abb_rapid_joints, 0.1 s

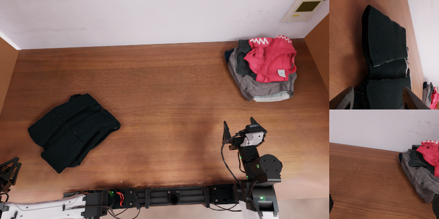R joints -4 2 1 -6 -7 -8, 243 -244 179, 99 6 -13, 8 -99 12, 91. L joints 89 132 93 -85 59 54, 142 587 99, 86 -28 -42, 30 -38 87, 46. Camera 71 28 797, 35 -1 -94, -4 -100 0
T_ROB_R: MoveAbsJ [-3.7,1.6,0.6,-5.8,-7.4,-7.7], vmax, fine, tool0;
T_ROB_R: g_MoveTo 91.2;
T_ROB_L: MoveAbsJ [89.4,132.4,93.3,-84.8,59.2,54.3], vmax, fine, tool0;
T_ROB_L: g_MoveTo 46.3;

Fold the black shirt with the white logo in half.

T_ROB_L: MoveAbsJ [92.0,128.6,96.5,-94.1,57.4,59.8], vmax, fine, tool0;
T_ROB_L: g_MoveTo 55.0;
